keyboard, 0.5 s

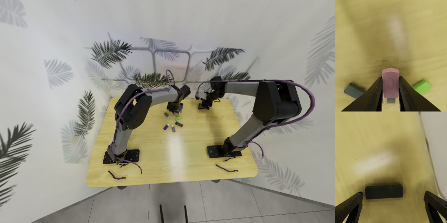R 284 612 412, -27 95 17, 30 -8 95, 80. L 69 613 341, 6 99 12, 97 -3 -25, 19. Camera 645, 2 88 48, 100 -3 0

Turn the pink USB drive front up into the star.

R> f9 s2 k1 q1 L> x7
